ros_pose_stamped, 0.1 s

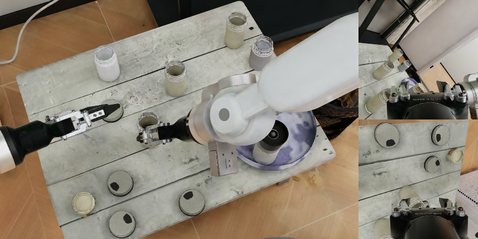R 496 54 434, 43 39 -82, 4 89 45, 66. L 534 121 554, 16 -96 -22, -57 -27 78, 62. Camera 123 156 1265, 42 -18 -89, -39 -92 0
right_pose: {position: {x: 0.4959, y: 0.0539, z: 0.4338}, orientation: {x: 0.069, y: 0.951, z: 0.219, w: 0.208}}
right_gripper: {position: 0.0664}
left_pose: {position: {x: 0.5336, y: 0.1209, z: 0.5539}, orientation: {x: 0.758, y: -0.188, z: 0.247, w: 0.573}}
left_gripper: {position: 0.0622}

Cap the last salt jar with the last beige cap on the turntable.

right_pose: {position: {x: 0.4816, y: 0.0794, z: 0.4221}, orientation: {x: -0.007, y: 0.948, z: 0.222, w: 0.226}}
right_gripper: {position: 0.0675}
left_pose: {position: {x: 0.5348, y: 0.1210, z: 0.5554}, orientation: {x: 0.757, y: -0.189, z: 0.249, w: 0.573}}
left_gripper: {position: 0.0629}
